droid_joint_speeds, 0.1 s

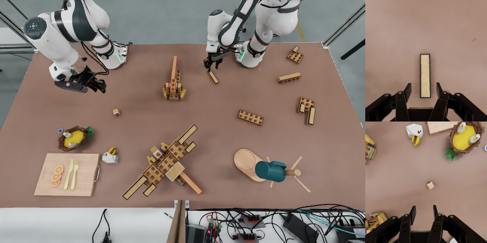R joints -1 -21 15 -141 7 120 22, 412 -414 280, -1 0 -100, -21 -98 0, 43. L joints -61 -5 -14 -167 38 154 -136, 112 230 63, 25 10 -96, 43 -90 2, 59. Camera 827 28 939, -34 -2 -94, 0 100 -2

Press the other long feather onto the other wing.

[0.00, 0.00, 0.00, 0.00, 0.00, 0.00, 0.00, 0.52, 0.10, 0.22, 0.02, 0.06, 0.36, 0.10, -0.25, 0.34]
